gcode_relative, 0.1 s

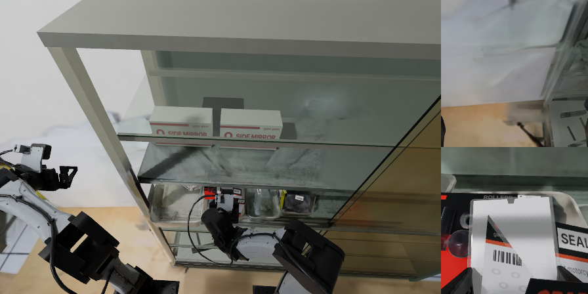R 300 -18 101, 94 0 -33, 1 -100 4, 58. L 275 511 294, 83 1 -55, 0 -100 -1, 98. Camera -123 -14 877, 66 2 -75, 5 -100 1

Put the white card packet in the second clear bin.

T1 G91 G1 X0.0 Y0.0 Z0.0 A0.2 B-0.1 C-0.1 S53.6
